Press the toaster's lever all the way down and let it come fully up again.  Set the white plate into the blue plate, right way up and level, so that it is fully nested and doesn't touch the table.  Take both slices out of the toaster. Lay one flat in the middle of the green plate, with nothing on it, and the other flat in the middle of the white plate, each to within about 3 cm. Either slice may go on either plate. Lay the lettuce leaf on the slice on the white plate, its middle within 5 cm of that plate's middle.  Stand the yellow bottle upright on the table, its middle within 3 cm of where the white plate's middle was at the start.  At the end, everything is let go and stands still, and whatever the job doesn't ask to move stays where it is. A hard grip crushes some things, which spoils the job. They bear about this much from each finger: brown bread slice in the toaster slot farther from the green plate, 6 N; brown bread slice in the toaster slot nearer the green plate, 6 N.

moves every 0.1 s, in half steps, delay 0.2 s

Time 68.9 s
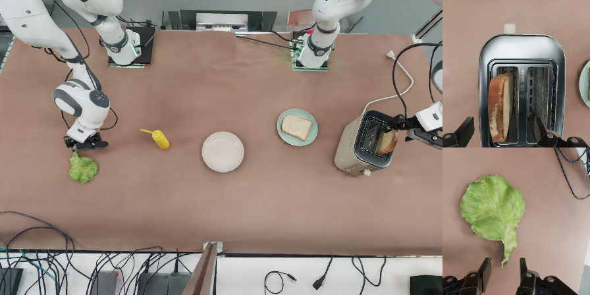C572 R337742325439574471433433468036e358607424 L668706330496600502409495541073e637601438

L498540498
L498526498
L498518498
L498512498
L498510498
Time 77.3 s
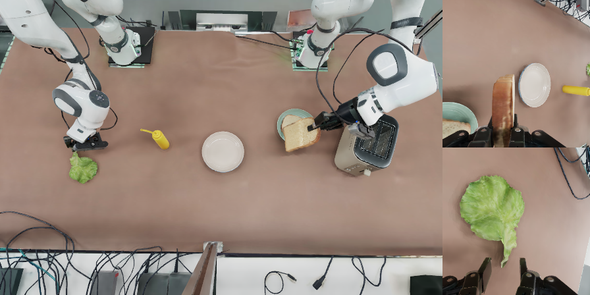C572 R337742325439574471433433468036e358607424 L578694332439578490422438496016e624596448

L382574485504486506500
L382574485504486506500
L382574485504486506500
L380572481504486506500
L376570479504486506500
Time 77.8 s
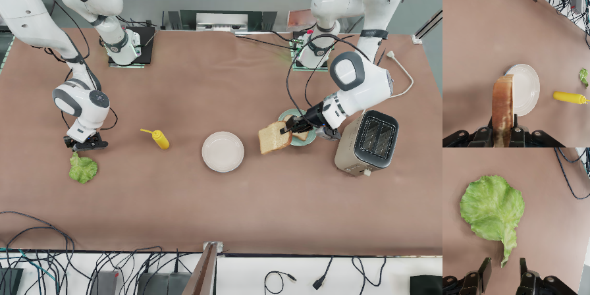C572 R337742326439574471433433468036e358607424 L555704332436575487425434491016e620598442

L374568475504486506500
L372566473502486508500
L370568472502486508500
L370570472502486508500
L370572472502488508500
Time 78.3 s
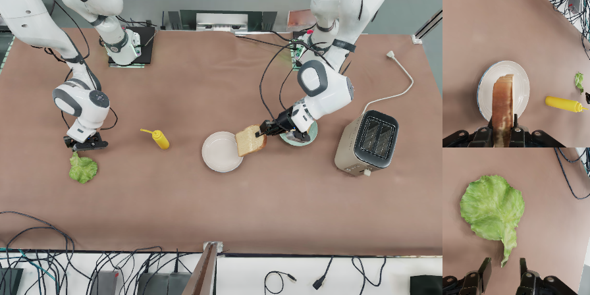C572 R337742326439574471433433468036e358607424 L532713332433572484429431486016e615603432

L370572472502488508500
L374572471500488508500
L378570471500488506500
L416556473498490504500
L450542475498492502500
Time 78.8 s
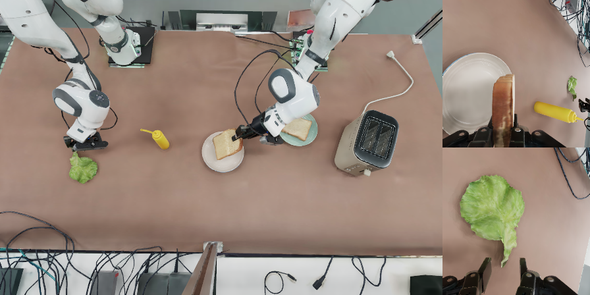C572 R337742326439574471433433468036e358607424 L509722331430569481434427481016e608611421

L480528476
L496520480
L500516486
L502518488
L502518490
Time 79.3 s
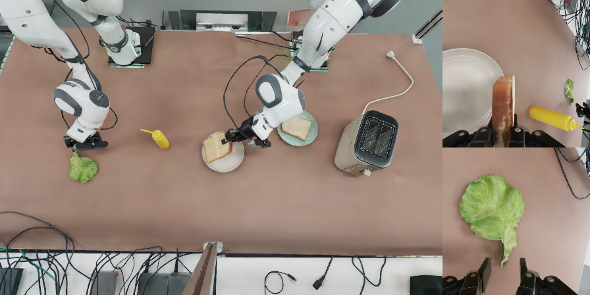C572 R337742326439574471433433468036e358607424 L502725330429567480436426480016e605617416

L502518490
L502518490
L502518490
L502518490
L500518492
L496516494
L494512496
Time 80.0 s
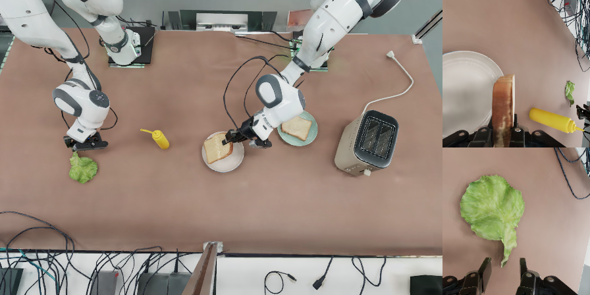C572 R337742326439574471433433468036e358607424 L503726329430568479435426480016e605617415

L492506498
L494500500
L496496500
L496496502
L496496502
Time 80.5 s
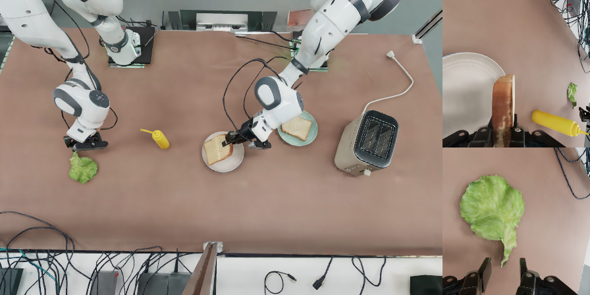C572 R337742326439574471433433468036e358607424 L503728328430568478435426480016e604618414

L498496502
L498496502
L498496502
L498496502
L498496502
L498498502
L498508502
L498520502
L500532500
L498540500
L498532498500502500520
L496520496500500500520
L496508494500500500519
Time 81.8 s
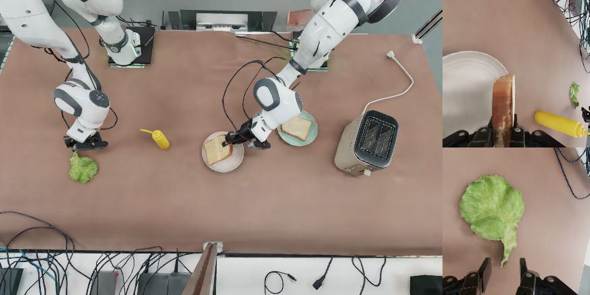C572 R337742326439574471433433468036e358607424 L503732329430568478435427480017e604620413

L498500494500500500507
hold
hold
hold
hold
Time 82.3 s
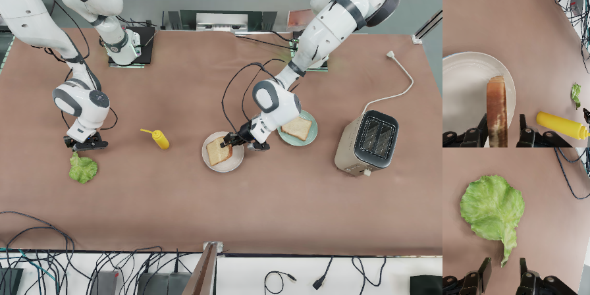C572 R337742326439574471433433468036e358607424 L503733328430568478435427480036e603621412

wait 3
L500516502504500494540
L502528502506500488540
L504540502508500482540
L504546502508500480533
L504546502508500476521
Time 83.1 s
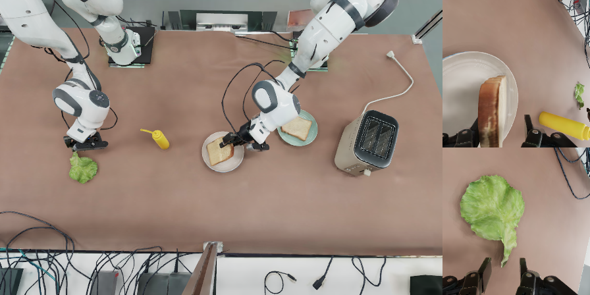C572 R337742326439574471433433468036e358607424 L503736328433571480432430479061e601622412

L506544502508498476509
L508540502510498474500
L512536504512500472500
L514532504512500472500
L518528502512500470500
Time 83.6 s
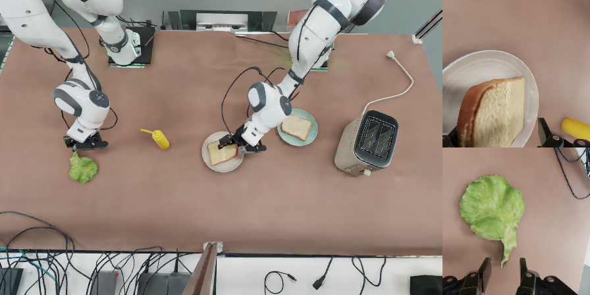C572 R337742326439574471433433468036e358607424 L504744329446582482421443477081e593624415

L520526504512498470500
L520526504514498470500
L524526504514498470500
L528524502514498468500
L534522502512498470500
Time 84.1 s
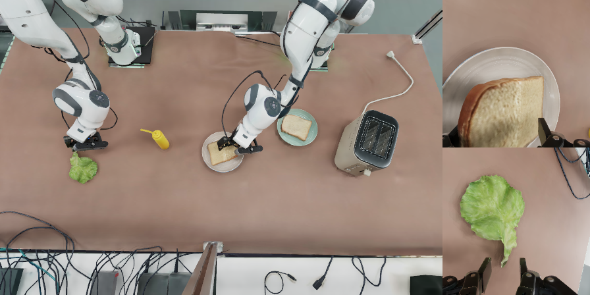C572 R337742326439574471433433468036e358607424 L506749330462592488412460474081e585625419

L536518502512498472500
L538514504510496474500
L540512504510496476500
L532508502508496482500
L524504500506496488500
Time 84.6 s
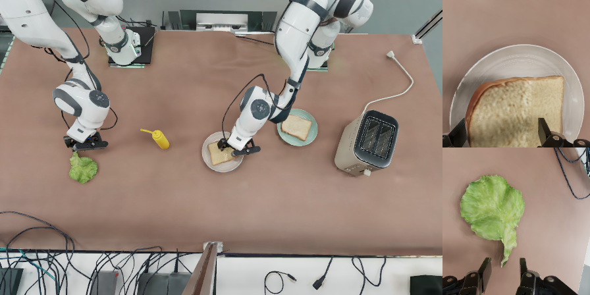C572 R337742326439574471433433468036e358607424 L510752332478597493407476473081e580627421

L514504496504498492500
L508506494504498494500
L502508494504496494500
L498510492504496494500
L496512492504496494500
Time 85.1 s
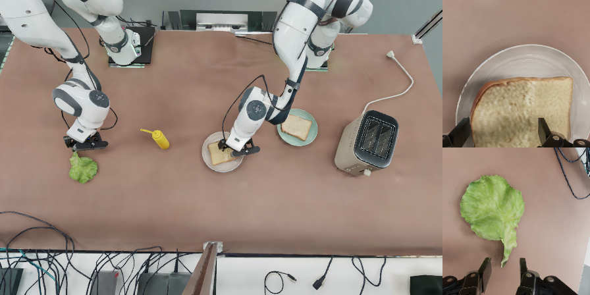C572 R337742326439574471433433468036e358607424 L510753331481598494406480473081e579628421

L494512492504498496500
L500508492504498496500
L506504494504496496500
L516494498504496496500
L524488502504496496500
